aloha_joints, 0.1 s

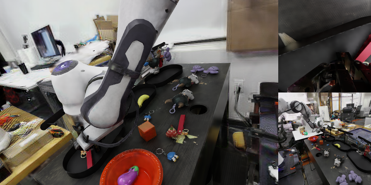R joints 26 56 -2 -83 -14 148 51, 693 291 21, 21 -6 -98, 28 96 0, 12. Camera 243 539 449, 54 -70 -46, -84 -50 -22
[0.451, 0.977, -0.042, -1.449, -0.240, 2.589, 0.889, 0.14]

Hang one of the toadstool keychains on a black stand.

[0.457, 0.895, -0.040, -1.518, -0.240, 2.573, 0.891, 0.00]
